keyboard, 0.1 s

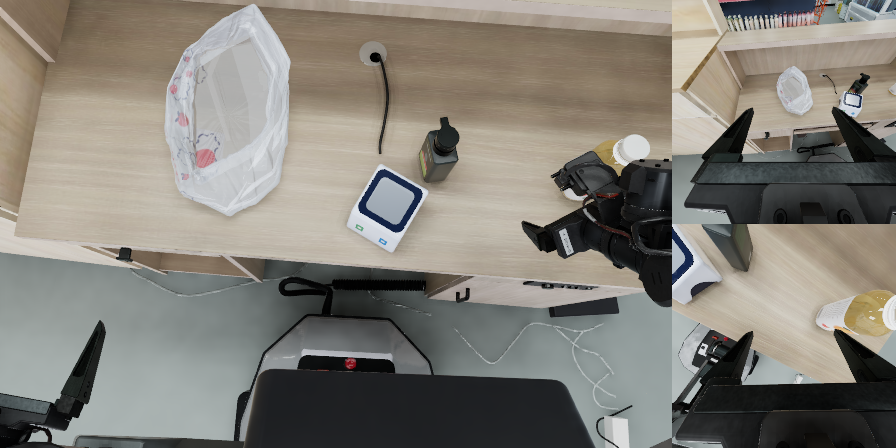R 330 693 189, -14 84 52, 89 -13 45, 106. L -291 488 13, 16 27 95, 99 1 -17, 106. Camera 837, 0 97 23, 100 0 0

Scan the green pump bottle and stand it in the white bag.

R> d17 r6 s6 i4 e5 j2 L> d11 r12 w24 k1 e3 j1
